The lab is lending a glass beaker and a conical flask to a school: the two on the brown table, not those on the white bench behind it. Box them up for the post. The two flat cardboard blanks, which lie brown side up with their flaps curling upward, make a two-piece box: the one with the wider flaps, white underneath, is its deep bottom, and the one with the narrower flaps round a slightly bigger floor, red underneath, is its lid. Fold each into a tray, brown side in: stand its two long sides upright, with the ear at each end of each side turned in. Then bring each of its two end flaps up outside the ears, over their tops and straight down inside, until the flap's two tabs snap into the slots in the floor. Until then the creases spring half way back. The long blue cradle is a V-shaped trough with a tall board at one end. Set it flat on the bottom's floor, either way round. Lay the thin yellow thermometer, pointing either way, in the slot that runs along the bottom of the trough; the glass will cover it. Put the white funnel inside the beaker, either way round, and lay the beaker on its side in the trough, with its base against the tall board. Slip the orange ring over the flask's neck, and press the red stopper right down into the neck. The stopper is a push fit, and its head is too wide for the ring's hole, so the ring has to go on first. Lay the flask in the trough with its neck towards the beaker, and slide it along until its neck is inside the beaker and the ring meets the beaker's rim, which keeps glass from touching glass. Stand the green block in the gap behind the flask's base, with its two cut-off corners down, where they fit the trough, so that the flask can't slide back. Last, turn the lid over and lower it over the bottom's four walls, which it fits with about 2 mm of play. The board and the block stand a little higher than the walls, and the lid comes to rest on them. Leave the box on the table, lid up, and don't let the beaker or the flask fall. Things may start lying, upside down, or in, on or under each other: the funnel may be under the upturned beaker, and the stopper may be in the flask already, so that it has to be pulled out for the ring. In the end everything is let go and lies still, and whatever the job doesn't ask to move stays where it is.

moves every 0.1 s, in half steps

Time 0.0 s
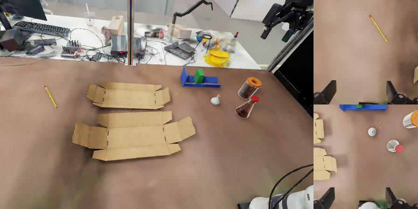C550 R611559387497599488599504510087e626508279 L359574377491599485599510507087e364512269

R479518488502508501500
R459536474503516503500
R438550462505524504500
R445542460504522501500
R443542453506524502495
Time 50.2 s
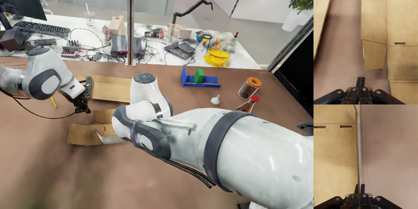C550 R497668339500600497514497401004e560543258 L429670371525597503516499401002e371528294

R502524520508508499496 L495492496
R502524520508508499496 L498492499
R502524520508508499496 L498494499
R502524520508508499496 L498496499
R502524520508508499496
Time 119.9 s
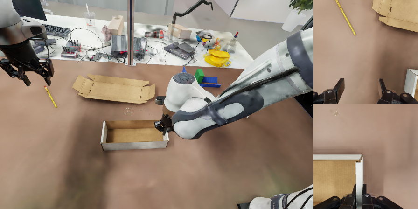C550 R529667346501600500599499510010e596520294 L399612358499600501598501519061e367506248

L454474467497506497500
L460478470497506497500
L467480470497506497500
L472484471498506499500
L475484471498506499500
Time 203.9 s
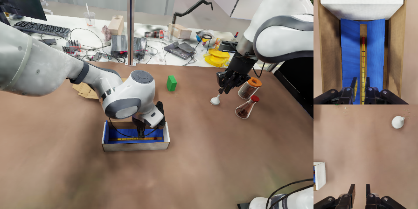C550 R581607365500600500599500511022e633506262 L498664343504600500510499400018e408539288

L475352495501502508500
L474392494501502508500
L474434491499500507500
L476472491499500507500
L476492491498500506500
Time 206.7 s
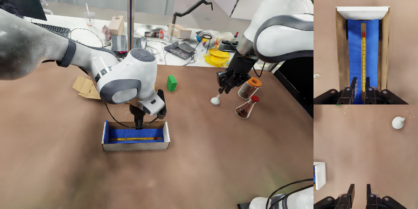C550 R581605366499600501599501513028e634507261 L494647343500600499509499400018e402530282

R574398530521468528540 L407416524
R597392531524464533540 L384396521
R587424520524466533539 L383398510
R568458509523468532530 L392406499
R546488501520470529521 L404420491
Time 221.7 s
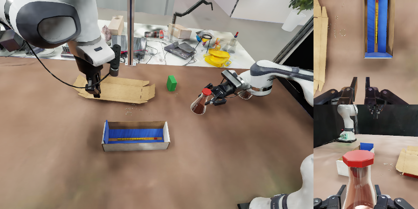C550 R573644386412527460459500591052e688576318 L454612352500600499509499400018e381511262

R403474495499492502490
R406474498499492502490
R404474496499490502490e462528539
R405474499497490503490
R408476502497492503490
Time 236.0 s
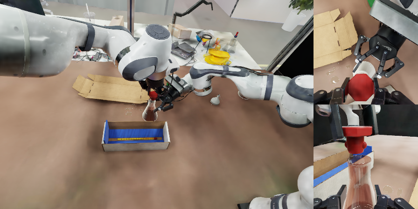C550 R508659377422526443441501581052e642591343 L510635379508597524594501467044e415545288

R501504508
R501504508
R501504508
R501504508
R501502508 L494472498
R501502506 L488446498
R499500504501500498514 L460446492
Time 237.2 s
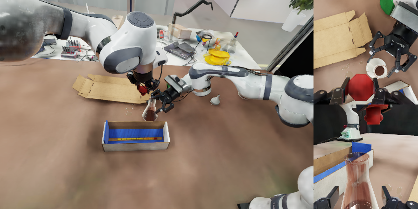C550 R508660377422527443441501581078e642591344 L495628379507596526595501469044e405533283

R516480508500500500506 L400494464
R532474518 L400492464
R542470524 L407490465497504497490
R555464527 L407490465495504496490
R562460528 L407490465495504496490
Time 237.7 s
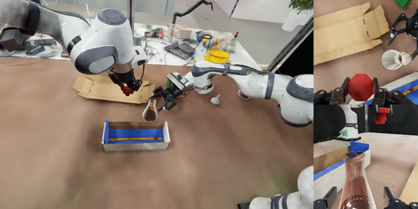C550 R512659382422528444442500582081e643589343 L478627375506596526595502469044e396523277

R562460525 L413490467495504496490
R557452522 L410490467
R551444516 L410488467
R545438511 L416488470
R536418507 L415488471
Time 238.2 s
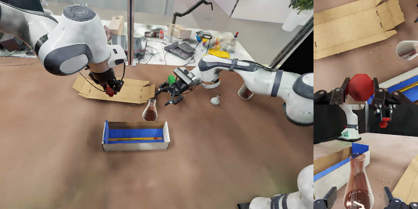C550 R520653388422528445442499581081e646586343 L460626371506597525595502468044e387516270

R530400501494498501500 L414486473
R525396498494498501500 L420486475
R526390493493498499500 L447488479
R526390488493498499500 L476488485
R528398485493496499500 L499490492
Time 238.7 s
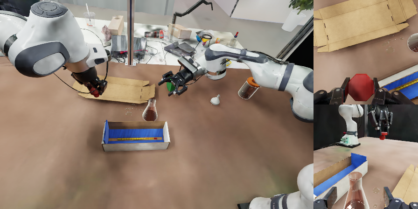C550 R521637392421527445442498582081e648580342 L447625368506597525595502468044e381511264

R527422480494496498500 L511494496
R527434480494498498500 L513494500
R525442479494498498500 L514496501
R523444478493498499500 L513496503
R523448478491498498500 L510496503
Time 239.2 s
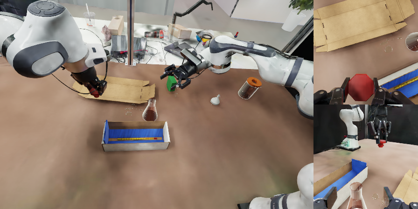C550 R522628392421527445442497581081e650575341 L447625367508597524595500467044e381511263

R522452479491498498500 L507496504
R522458479494498498500 L506496505
R522460479494498498500 L503496505
R522460479494498498500e527488489 L502498507
R523460478494498498500e529490490 L499500504
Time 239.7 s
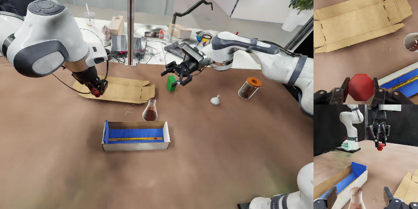C550 R523623393421527445442498582081e650573340 L448624367509597524594500467044e381511263

R525466479494498498500
R525476479494496498500
R523484478495496496500
R522486479495496496500
R521488481495496496500
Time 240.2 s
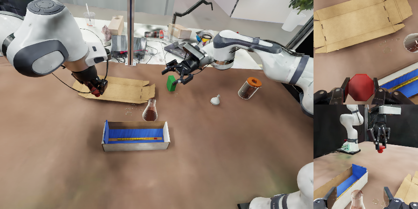C550 R523620392421526444442498582081e651573340 L448624367509597524594500467044e380511263

R521488481495496496500
R518490484
R515492489
R508496494
R501500496
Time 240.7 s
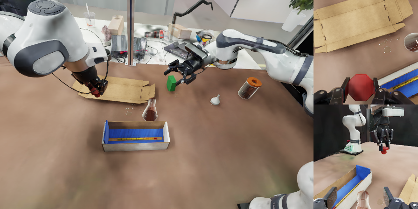C550 R526619390422526443441501581081e654573339 L448625367509597524594500467044e381511263

hold
R494502501
R496502502
R496500505
R496500505
R496500505
R496500505
R496500505
R496502505
R496502505
R498502506
R498502506
R498502506
R499502504
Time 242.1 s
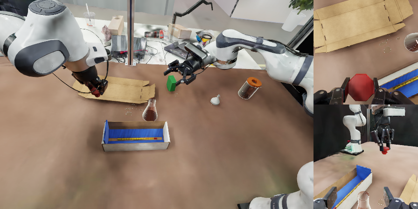C550 R526619390422526443441501581081e654573339 L448625368509597524594500467044e381511264

hold
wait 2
R503498505500502500500e504498498
R514484517503506500500e511490493
R533462535504510498500e521480487
R558432556505516497500e536464478
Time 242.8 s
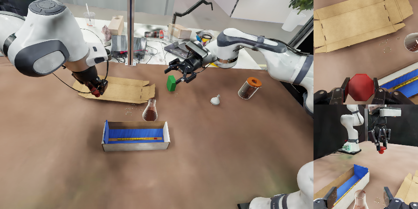C550 R527617393421528446443500582081e655571338 L448625368509597524594500467044e381511264

R586398571507522495500e554450467
R612370585509528492500e567436454
R636348589510532490500e575422440
R655330589513538487500e578412427
R670318581514542486500e577402413
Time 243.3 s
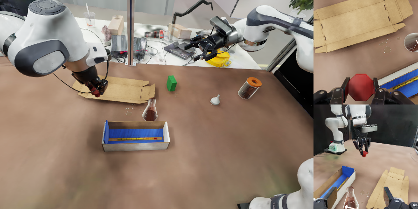C550 R548591412413533464461495592081e664560330 L448625368509597524594500467044e381511264

R681306570514546483500e573394399
R688298555515550479500e564388385
R691294536513554475500e552384374
R688296518512556473500e537380362
R679302500510560469500e516378355
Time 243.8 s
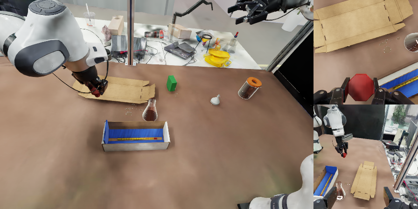C550 R582550422410544497491488599081e675542310 L448625368509597524594500467044e381511264

R666314484507562467500e494380350
R648328472504566464500e472382349
R626348467502568463500e448386353
R606374466498570462500e424392362
R585404472493572461500e402400377
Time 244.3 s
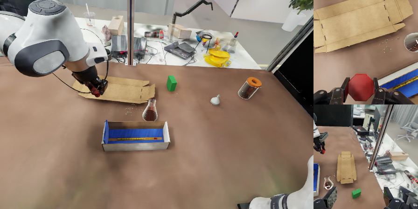C550 R606515416425558531526483595081e671523286 L448625368509597524594500467044e381511264

R568438484489574460500e382410397
R556474502486576460500e366422420
R549510520481576461500e356436448
R548546540478578464500e351450476
R555582559473578467500e354464504
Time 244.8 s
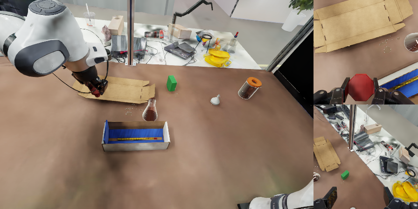C550 R611509415457575550559482579081e650510274 L448625368509597524594500467044e381511264

R565614575470578470500e362478531
R580642585468576476500e379492555
R595664589467574480500e398506576
R610680586467572486500e420518590
R623694581466570490500e443528601
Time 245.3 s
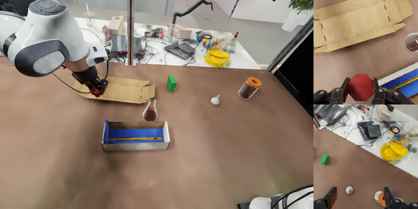C550 R622538429491590543585485550081e629509284 L448625367509597524594500467044e381511264

R632702570467568496500e466536607
R637704557469566500500e487542606
R640702544471564504500e508546603
R638696528472562508500e523548597
R633686514474558510500e538550589
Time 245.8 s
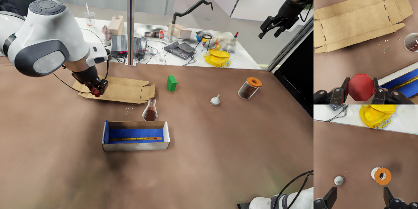C550 R646580437506598521598490516081e626517303 L448625367509597524594500467044e381511264

R624670504477554512500e547550578
R613654495480550512500e553548567
R601634490483546512500e555544556
R585612488485542511500e554540545
R573590487488536511500e550536536
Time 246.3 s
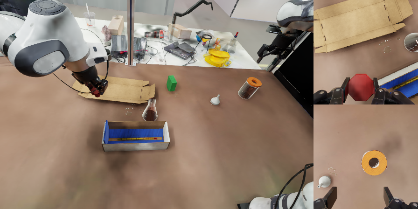C550 R665613433504600503599496489081e633526316 L448625367509597524594500467044e381511264

R560568490492530509500e545528527
R546544494496524507500e537522518
R531520500499518507500e529512509
R519498505502512504500e522506502
R511484509505508504500
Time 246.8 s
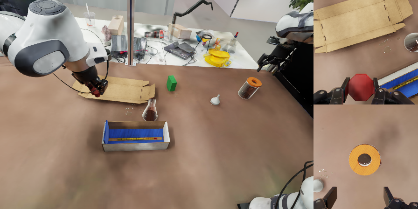C550 R672624431501600498598498479081e638530320 L448625368508597524594500467044e381511264

R507478511505506504500
R508476509503506503500
R509478508503506503500
R509480505503506503500
R509482502
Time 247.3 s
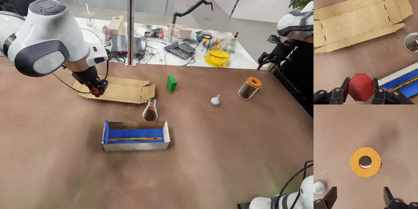C550 R672623432500600500597500477081e639530320 L448625368508597524594500467044e381511264

R507488498
R503492497
R498496493
R495498493
R497498495
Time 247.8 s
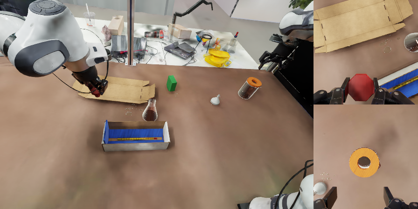C550 R673622433499600500597500475081e640530319 L448625368508597524594500467044e381511264

R498498496
R500498497
R500498497
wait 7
R501524498
R504540498
R504554498
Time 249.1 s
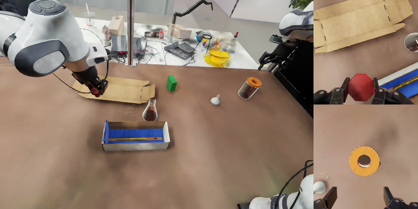C550 R672623431499600498597500476081e640530319 L448625368508597524594500467044e381511264

R505548504
R507548511504498498506
R507544514504498498506
R507542514504498498505
R507540514
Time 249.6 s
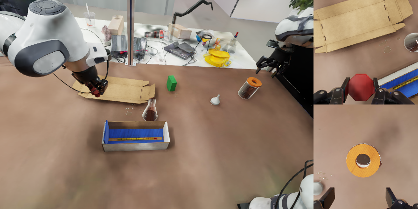C550 R672629431499600498597500475087e640531320 L448625367508597524594500467044e381511264

R507538514
R507536514506498499500
R507534514506498499500
R507532514506498499500
R507526514
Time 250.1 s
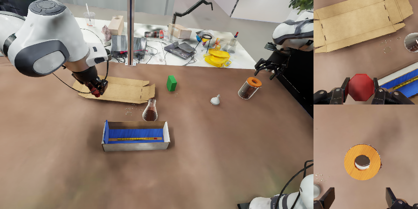C550 R673633431500600498597500475087e640532321 L448625367508597524594500467044e381511264

R507522514
R505518512
R505516512
R505516512
R504514511
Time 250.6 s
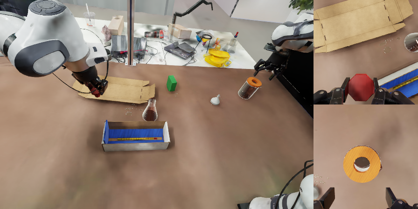C550 R673634432500600499597499475087e640532322 L448625367508597524594500467044e381511264

R504510508
R502506504
hold
hold
R499496502
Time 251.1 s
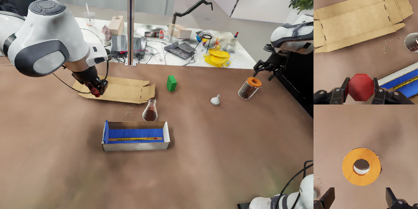C550 R674636432500600500597500476087e640533322 L448625367508597524594500467044e381511264

hold
hold
hold
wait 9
R498526490
R497546485
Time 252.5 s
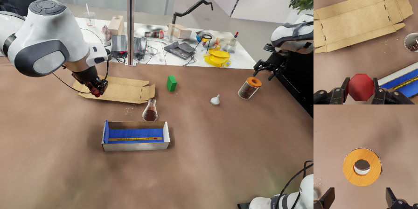C550 R674636432500600500597500476087e640533322 L448625367508597524594500467044e381511264

R496550483
R497558487
R496558492
R497552495
R496548499
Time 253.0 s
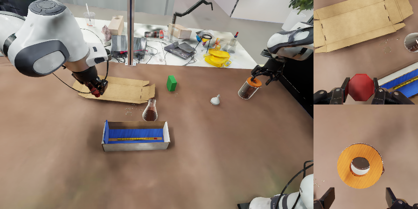C550 R674644430500600499597500476087e640534323 L448625367508597524594500467044e381511264

R496542502
R496536502
R495534503
R496528507
R497524513
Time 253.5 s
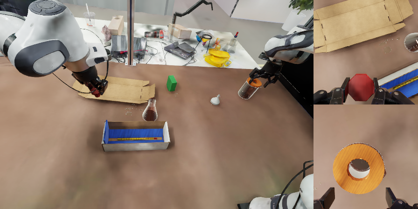C550 R674648430500600499597500476087e641536324 L448625367508597524594500467044e381511264

R499520517
R499516517
R499514517
R497512516
R499512514
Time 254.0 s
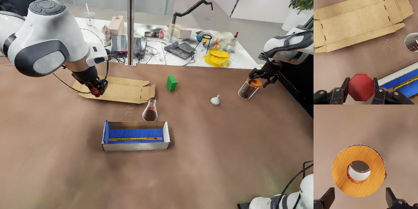C550 R674649431500600499597500476087e641537325 L448625367508597524594500467044e381511264

R498510512
R498508509
R499504504500500500460
R502500501500500500460
R501498498500500500460
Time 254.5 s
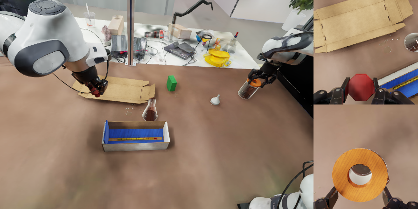C550 R673651433500600500597500476078e641538326 L448625367508597524594500467044e381511264

R501498498500500500460
R500498497500500500460
R500498497500500500460
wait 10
R491466495
R484434492
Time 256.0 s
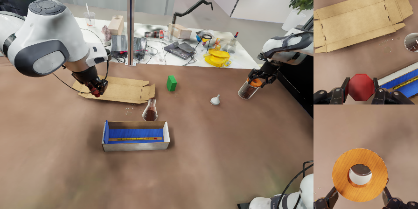C550 R673649433500600501597500476078e641537326 L448625367508597524594500467044e381511264

R457424480
R434426466
R415440453
R429464454494502498490
R427474447493502496490
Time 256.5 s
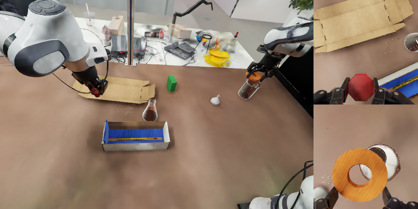C550 R662638432498600503598502478078e637530320 L448625367508597524594500467044e381511264

R429476444494504495490
R422474441494504495490
R434476448495504496490
R431478448497504495490
R428482449498504496490
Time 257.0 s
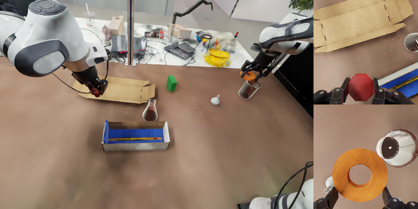C550 R649634426498600501598502478078e633525314 L448625367508597524594500467044e381511264

R421484445498504496490
R440488456498504496490
R438492456499504494490
R435494456499504494490
R425498453499504494490
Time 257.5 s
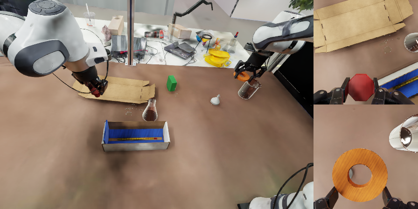C550 R635632420498600500598502478078e629520309 L448625367508597524594500467044e381511264

R439498460499504494490
R436498458499504494490
R435498456501504496490
R426498454501506496490
R439498460502504494490
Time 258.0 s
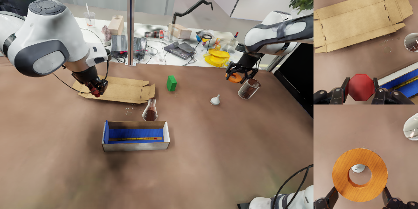C550 R621632415498600500598502478078e626518305 L448625367508597524594500467044e381511264

R437498461502504494490
R434498458502504494490
R426500454501504496490
R441500462499504494490
R438498462499504494490
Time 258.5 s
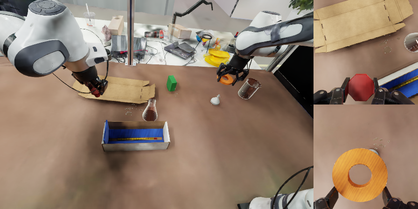C550 R607632409498600500598502478078e623516301 L448625367508597524594500467044e381511264

R435498462501506496490
R426500457501506496490
R443500463501504496490
R438500462502504494490
R435498462502504494490
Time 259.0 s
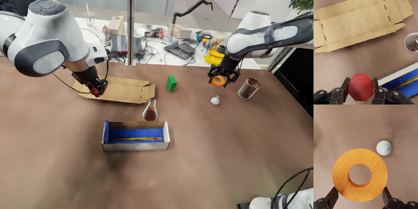C550 R593632404498600500598502478078e620515298 L448625367508597524594500467044e381511264

R427498460502504494490
R441500464501504496490
R438500465501504496490
R437500463501504496490
R428500461502504494490
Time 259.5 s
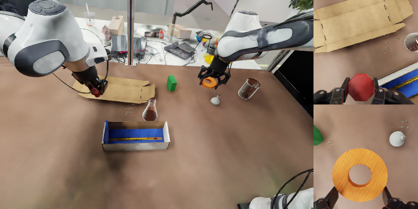C550 R579632398498600499598502478078e618514297 L448625367508597524594500467044e381511264

R442500467502504494490
R440500466504504495490
R437500466503504497490
R430500463503506497490
R443500468501504496490
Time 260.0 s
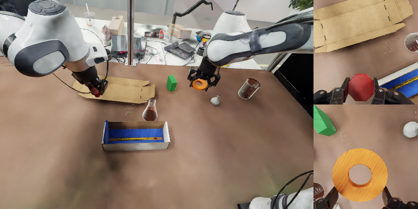C550 R565632393498600500598502478078e615514295 L448625367508597524594500467044e381511264

R439502467501504496490
R435502469502504494490
R426502467502504494490
R439502476501504496490
R433504478501504496490
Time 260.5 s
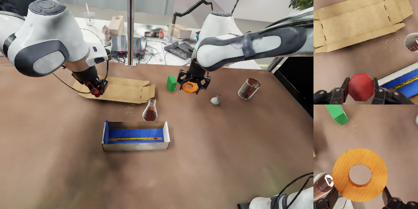C550 R552631386498600500598501478078e612514294 L448625367508597524594500467044e381511264

R430506481501506496490
R418508479501506496490
R433510486501504496490
R431516487501504496490
R428520487499504494490
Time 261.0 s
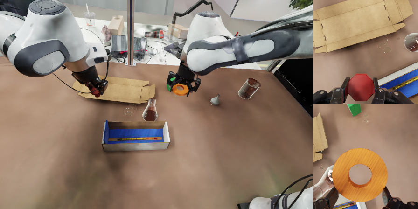C550 R539631380498600501598502478078e609515294 L448625367508597524594500467044e381511264

R417522484499504494490
R432522488499504494490
R429526485499504494490
R427532484499504494490
R422534482499504494490
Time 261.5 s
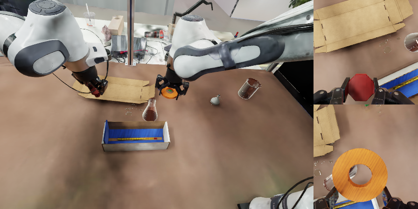C550 R526634375498600500598502478078e604518297 L448625367508597524594500467044e381511264

R429532485501504496490
R434532489501504496490
R444530495501504496490
R450528498501504496490
R456526500501504496490
